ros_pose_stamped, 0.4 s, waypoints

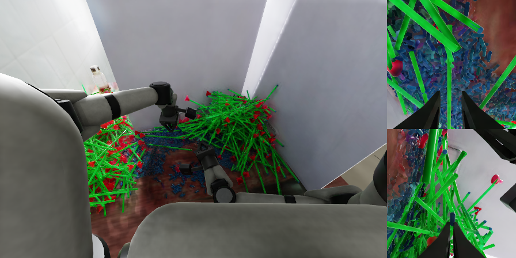R 464 28 96, 96 26 -13, 6 29 96, 3. L 552 160 93, -2 -1 -100, -100 3 2, 21. Base. Camera 61 59 594, 70 0 -72, 1 -100 0
right_pose: {position: {x: 0.4637, y: 0.0280, z: 0.0963}, orientation: {x: 0.375, y: 0.653, z: 0.463, w: 0.467}}
right_gripper: {position: 0.0030}
left_pose: {position: {x: 0.5519, y: 0.1602, z: 0.0931}, orientation: {x: 0.696, y: -0.718, z: -0.004, w: 0.010}}
left_gripper: {position: 0.0208}
base: {forward: 0.0000, left: 0.0000, turn_left: 0.000}

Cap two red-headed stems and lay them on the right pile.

right_pose: {position: {x: 0.4635, y: 0.0282, z: 0.0962}, orientation: {x: 0.375, y: 0.653, z: 0.464, w: 0.467}}
right_gripper: {position: 0.0000}
left_pose: {position: {x: 0.5527, y: 0.1504, z: 0.0364}, orientation: {x: 0.695, y: -0.719, z: -0.003, w: 0.004}}
left_gripper: {position: 0.0215}
